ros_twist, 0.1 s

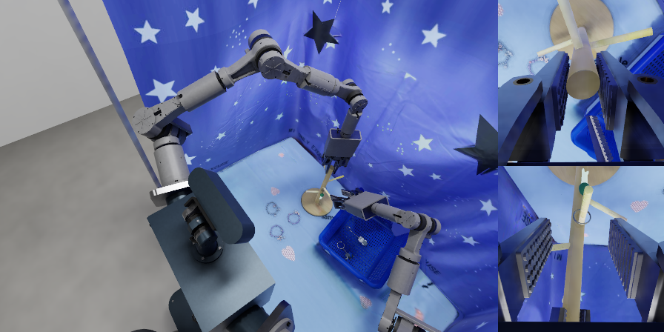R 481 21 213, 14 67 -73, -99 14 -6, 40. L 501 105 268, 0 0 -100, 79 -62 0, 19. Camera -81 -212 1117, 32 48 -82, 83 -56 0

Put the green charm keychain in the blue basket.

right_twist: {linear: {x: -0.018, y: 0.030, z: -0.085}, angular: {x: 0.58, y: 0.12, z: -0.19}}
right_gripper: {position: 0.042}
left_twist: {linear: {x: 0.000, y: 0.000, z: 0.000}, angular: {x: 0.00, y: 0.00, z: 0.00}}
left_gripper: {position: 0.013}
